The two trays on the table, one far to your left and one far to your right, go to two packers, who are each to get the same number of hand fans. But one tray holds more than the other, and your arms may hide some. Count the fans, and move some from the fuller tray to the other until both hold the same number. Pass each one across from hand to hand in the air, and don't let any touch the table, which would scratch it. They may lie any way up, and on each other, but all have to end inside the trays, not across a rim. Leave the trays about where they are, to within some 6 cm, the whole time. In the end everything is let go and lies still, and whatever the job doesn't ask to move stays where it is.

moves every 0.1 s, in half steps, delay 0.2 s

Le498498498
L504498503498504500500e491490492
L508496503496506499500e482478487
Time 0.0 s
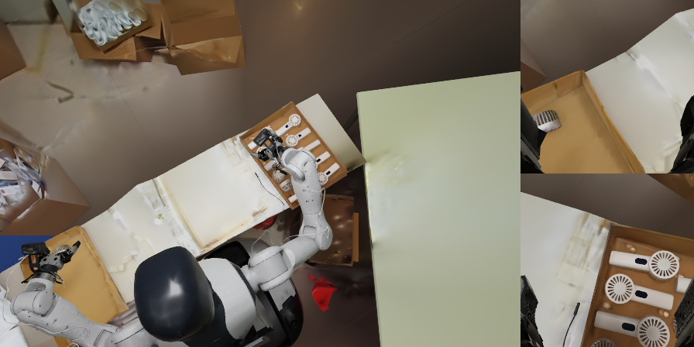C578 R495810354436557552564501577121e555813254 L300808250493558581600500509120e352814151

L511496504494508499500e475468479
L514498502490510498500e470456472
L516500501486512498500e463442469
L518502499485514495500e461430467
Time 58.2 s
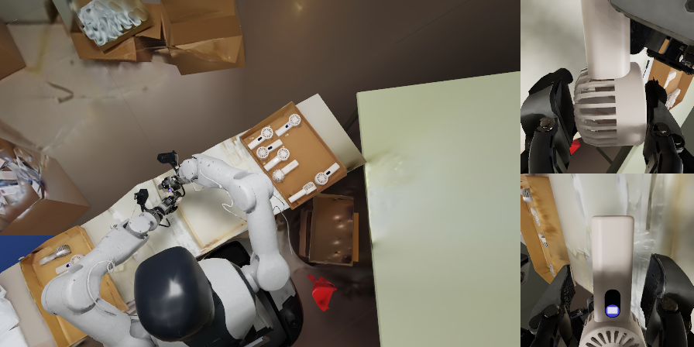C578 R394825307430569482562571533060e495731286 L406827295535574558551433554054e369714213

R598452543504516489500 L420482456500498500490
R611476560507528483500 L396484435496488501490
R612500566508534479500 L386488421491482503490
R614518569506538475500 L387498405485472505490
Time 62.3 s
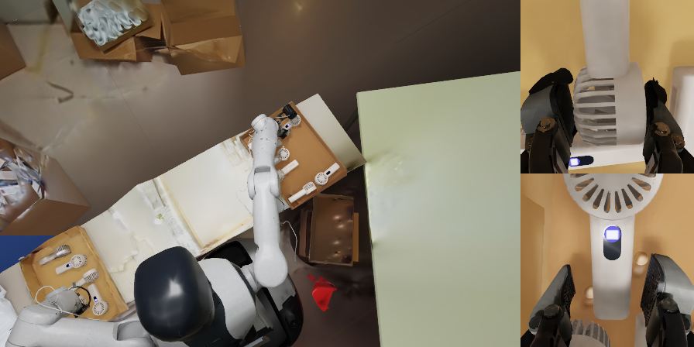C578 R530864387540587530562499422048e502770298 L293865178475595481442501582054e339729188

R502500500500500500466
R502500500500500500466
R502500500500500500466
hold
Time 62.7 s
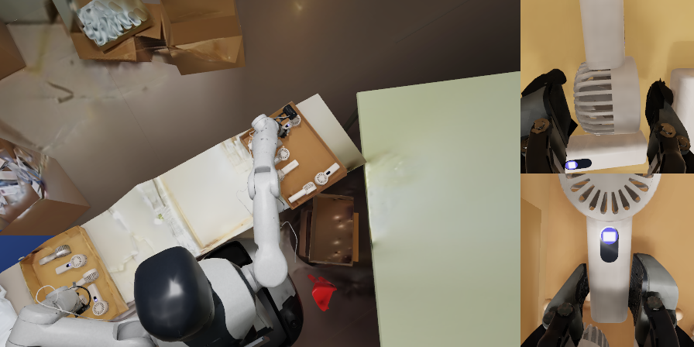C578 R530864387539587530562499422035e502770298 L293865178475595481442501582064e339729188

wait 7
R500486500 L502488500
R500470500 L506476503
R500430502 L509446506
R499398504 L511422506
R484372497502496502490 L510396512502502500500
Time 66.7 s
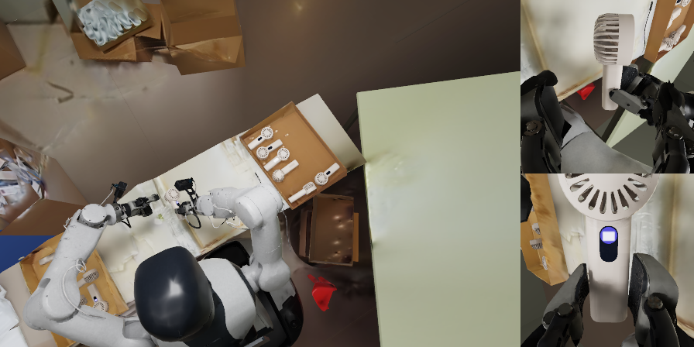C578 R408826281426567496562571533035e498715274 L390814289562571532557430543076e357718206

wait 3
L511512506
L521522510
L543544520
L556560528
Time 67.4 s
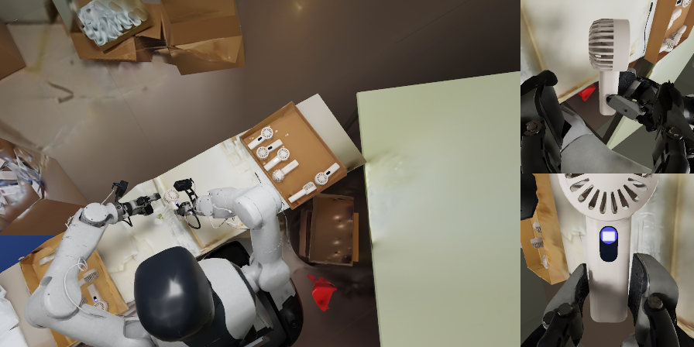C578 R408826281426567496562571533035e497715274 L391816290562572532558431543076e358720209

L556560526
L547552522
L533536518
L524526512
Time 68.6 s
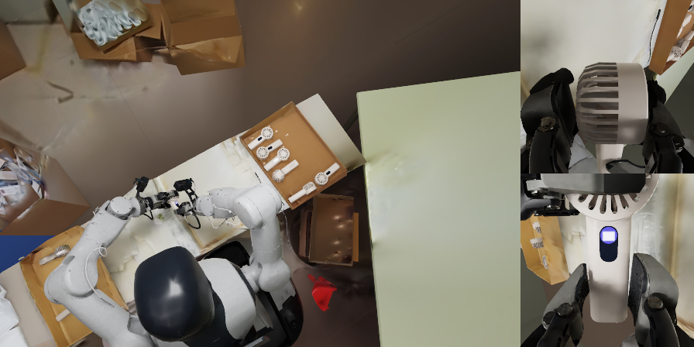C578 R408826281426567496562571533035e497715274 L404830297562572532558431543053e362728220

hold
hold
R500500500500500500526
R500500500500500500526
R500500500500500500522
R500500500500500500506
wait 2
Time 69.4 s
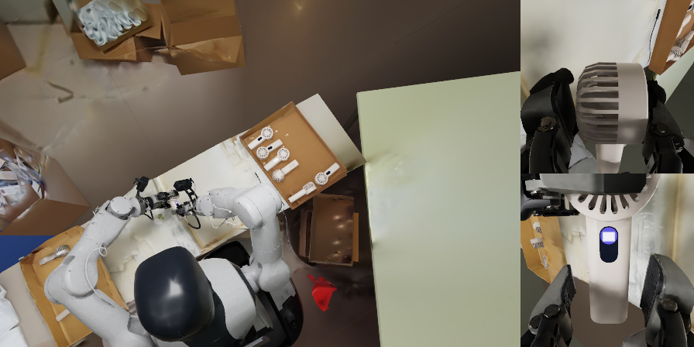C578 R408826281426567496562571533059e498715273 L404830297562572532558431543053e362728219

hold
R510490500
R522480502
R552454505 L487498494
R574434507 L474494487
R600424519502502500524 L440488471
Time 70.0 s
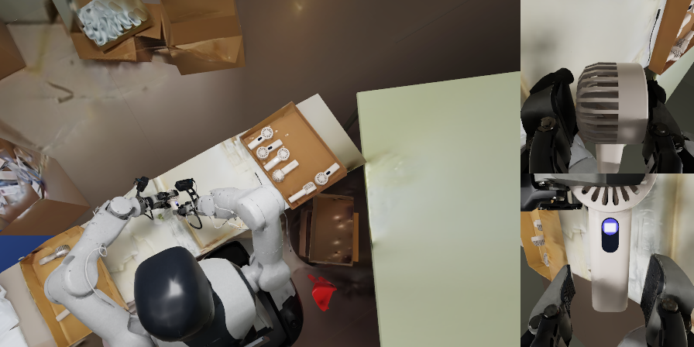C578 R413822280426567495562571533060e505712270 L404830297562572532558431543053e361727218

R618426531502502500524 L418482457500498500490
R615440538502504502540 L391484440496488501490
R603452540502504502530 L380488430491482503490
R572468531502504502528 L376496420485472505490
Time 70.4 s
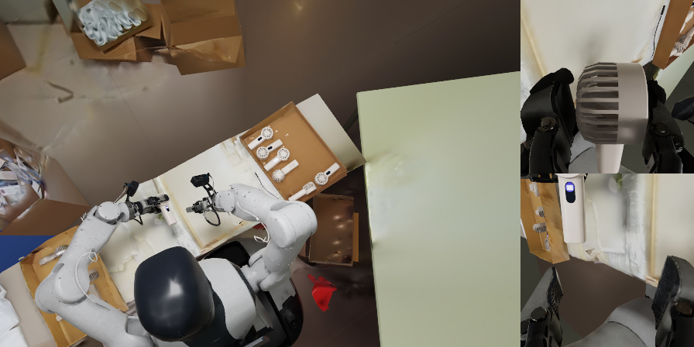C578 R434809285427568495563570534092e524706258 L390827289561572532557431545053e356724211

R547476524502504502513 L377502416483466507490
R520488512500502500506 L379508414480462509490
R507494507 L379512414478458508490
L381512412478458508490
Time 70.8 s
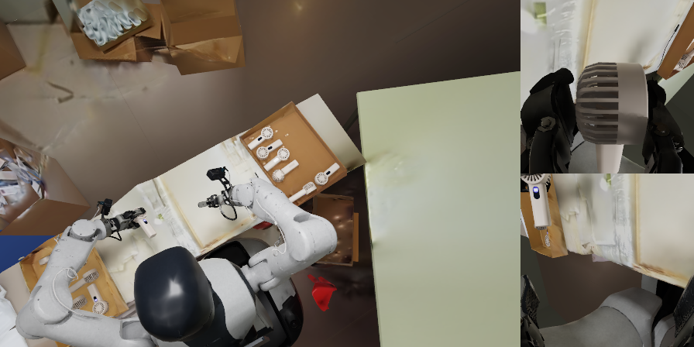C578 R445804289426568496563570533119e533705250 L365828272550579535548441565053e351719198

L382512410478458508490
L382512410478458508490
L381512412478458508490
L379512412478458510490
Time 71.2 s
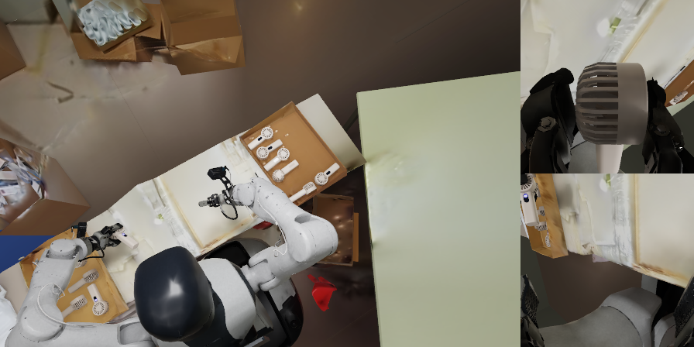C578 R445804289426568496563570533119e534705250 L342830254535587534529455584053e349715188

L377510412480458511490
L378512410480458511490
L378512410478456510490
L380512410478458508490
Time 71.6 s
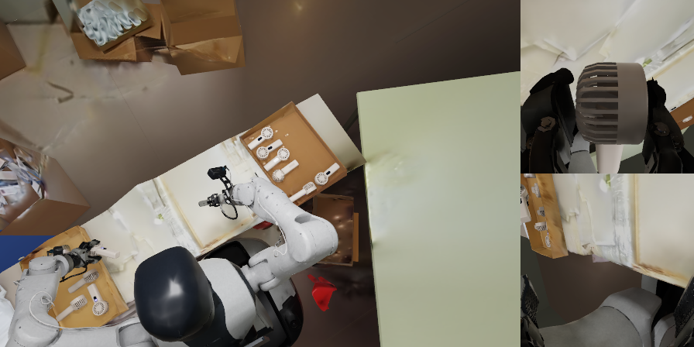C578 R445804289426568496563570533119e534705250 L319833236520594529504470595053e348715183

L378514410478458508490
L378516408478458510490
L380514406476458510490
L380514406476458510490
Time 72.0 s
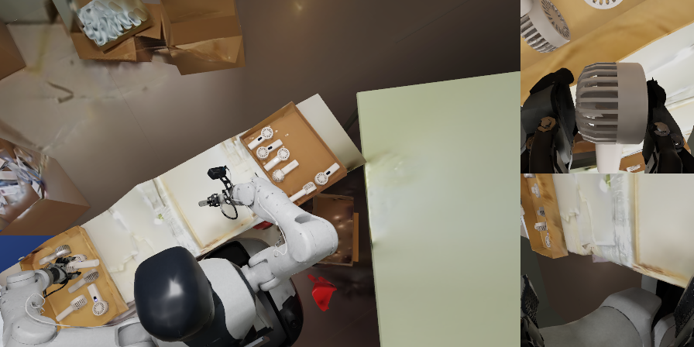C578 R445804289426568496563570533119e534705250 L295835218508598518477484596053e344719182

L380514406478460508490
L393512414480464509490
L404512422480468509490
L434508448487478506490
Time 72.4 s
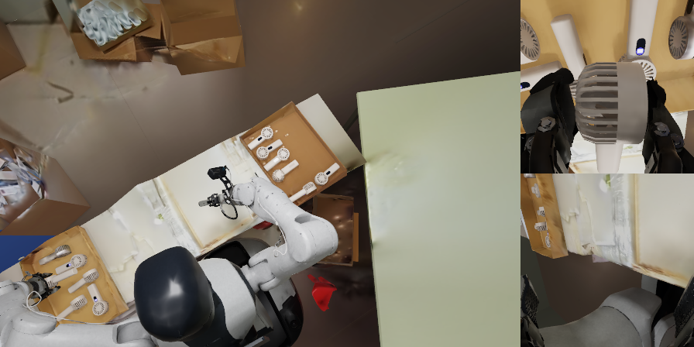C578 R445804289426568496563570533119e534705250 L273837200499600504451496587053e339727184

L457506468493486503490
L480502486498494502490
L491502492
hold
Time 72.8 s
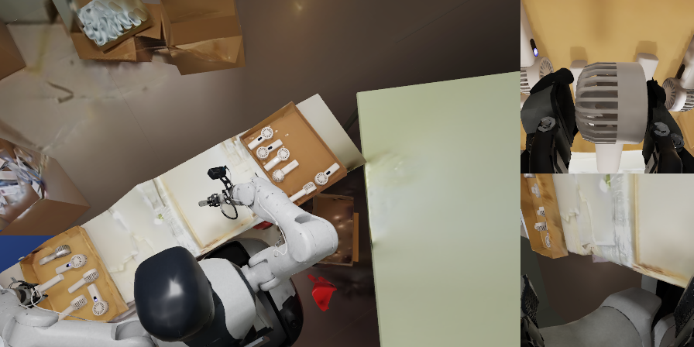C578 R445804289426568496563570533119e534705250 L264838193496600497441500581053e335734184

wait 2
L498516498
L498530498
L499560496
L497584495
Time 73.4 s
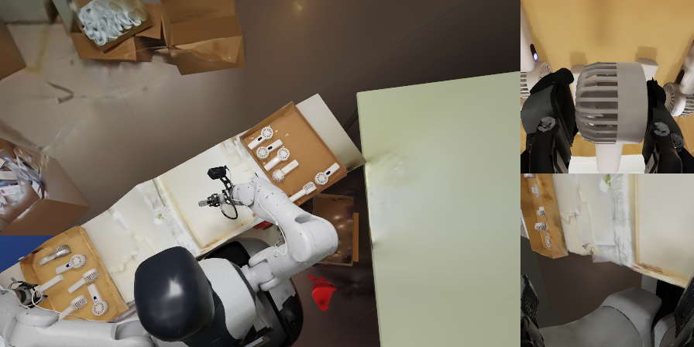C578 R445804289426568496563570533119e534705250 L264841192496600497441500581053e334738184

L499592494
L499586494496500499490
L499568496
L501552496
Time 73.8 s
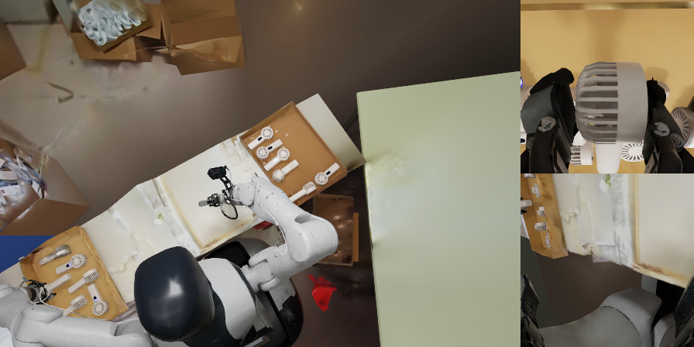C578 R445804289426568496563570533119e534705250 L263858192496600496441500581053e331747185

L498534498
L498524498
L498512500500500500514
L498504498500500500511
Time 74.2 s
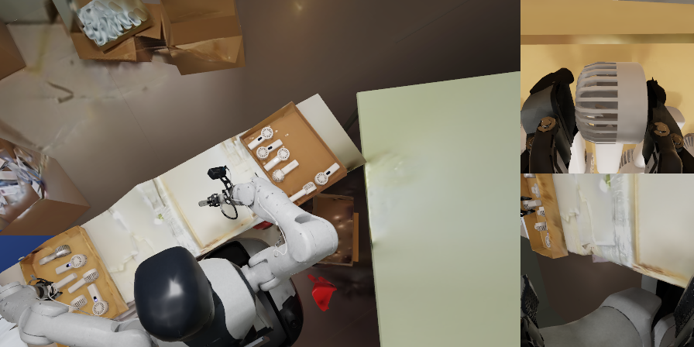C578 R445804289426568496563570533119e534705250 L263865192496600496441501581053e330754186

L498500500500500500509
hold
hold
hold
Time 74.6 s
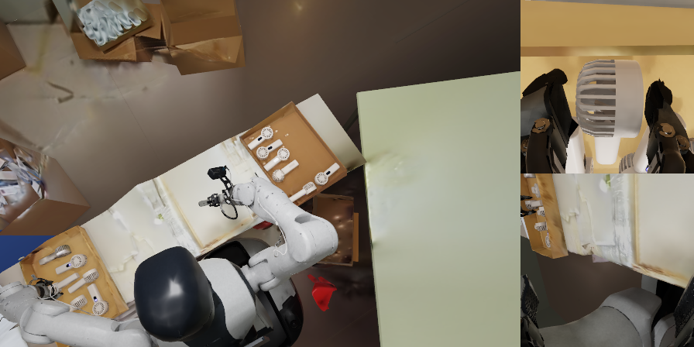C578 R445804289426568496563570533119e534705250 L263866192496600496441501581062e330755186

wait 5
L500488500
L502476500
L502446500
L502422500
L499390506
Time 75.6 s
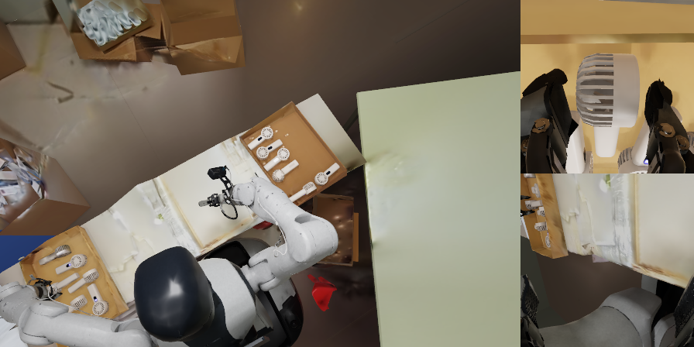C578 R445804289426568496563570533119e534705250 L263861191497600495441502581062e331750186

L501374506499500504500
L497364504491500515532
L498366502486500524532
L500382502484502524540
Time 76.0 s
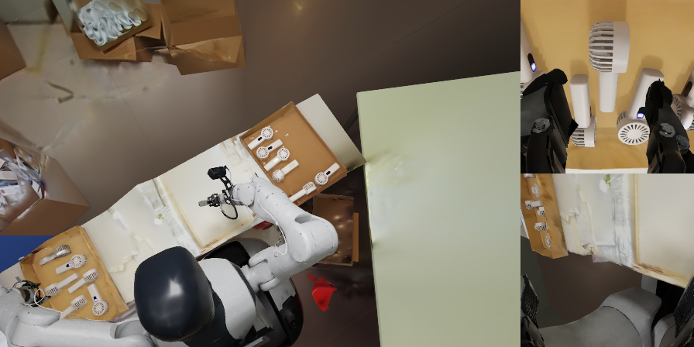C578 R445804289426568496563570533119e534705250 L263838192493599492441502581072e336734184

L504400501486500520524
L502432500491500515520
L502456500494500509510e530474526
L503482496495500503505e516490523
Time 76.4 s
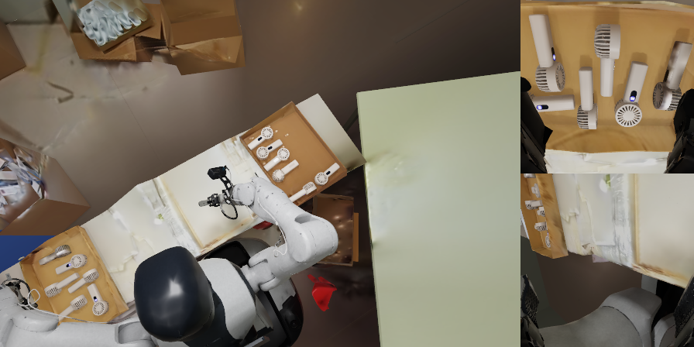C578 R445804289426568496563570533119e534705250 L262818192478596483441501581115e344720186

L499494494
L501500494
hold
hold
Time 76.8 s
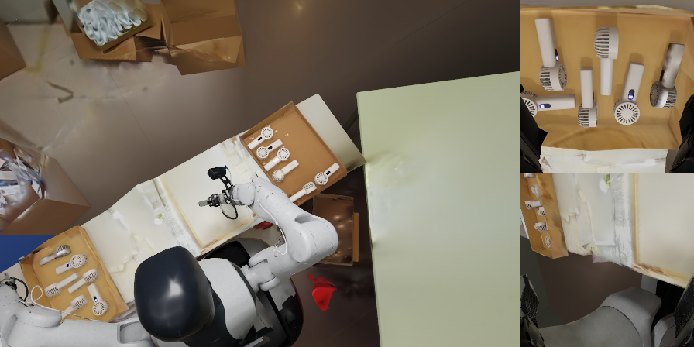C578 R445804289426568496563570533119e534705250 L263816192477596482441501581119e347718189

hold
hold
hold
hold
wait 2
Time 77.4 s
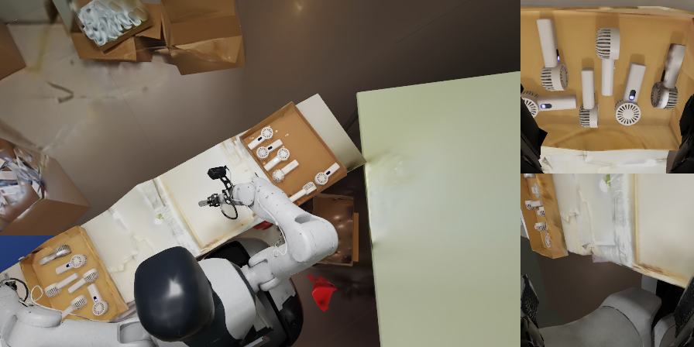C578 R445804289426568496563570533119e534705250 L263816192477595481441501581119e347718189

hold
hold
hold
hold
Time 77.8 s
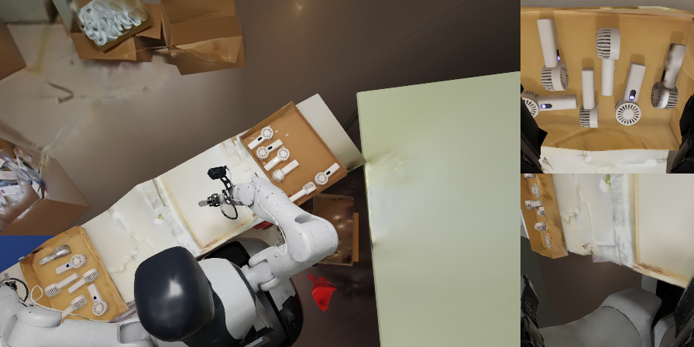C578 R445804289426568496563570533119e534705250 L263816192477595481441501581119e347718189

done
